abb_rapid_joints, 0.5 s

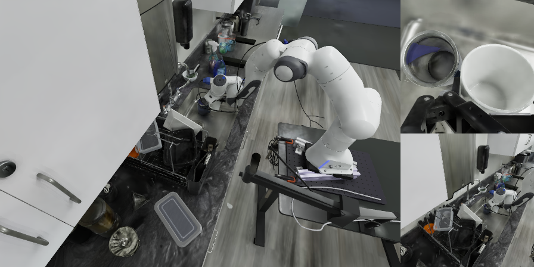R joints -20 55 -10 -94 -47 160 -81, 627 -371 145, 11 -48 -87, -99 -16 -4, 79. Camera 479 675 1067, 15 -62 -77, -97 -24 0
MoveAbsJ [-19.9,54.7,-9.8,-93.6,-47.1,159.7,-81.1], vmax, fine, tool0;
g_MoveTo 79.4;

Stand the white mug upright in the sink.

MoveAbsJ [-3.4,56.6,-25.4,-100.3,-60.7,160.7,-56.9], vmax, fine, tool0;
g_MoveTo 38.6;
